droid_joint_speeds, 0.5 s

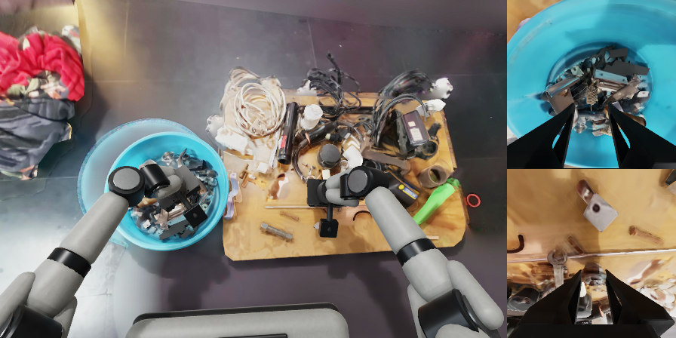R joints -30 31 -38 -66 -99 -55 -32, 472 -228 34, 13 0 -99, 8 100 1, 37. L joints -31 26 -42 -71 -57 -29 -69, 478 142 61, -1 -2 -100, -58 82 -1, 52. Camera 262 -2 891, 33 -5 -94, -4 -100 4

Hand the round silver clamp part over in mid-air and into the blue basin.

[-0.05, 0.39, -0.05, -0.60, 0.73, -0.01, -0.17, 1.00, 0.03, 0.29, 0.16, -0.34, 1.05, 0.20, -0.20, 0.41]
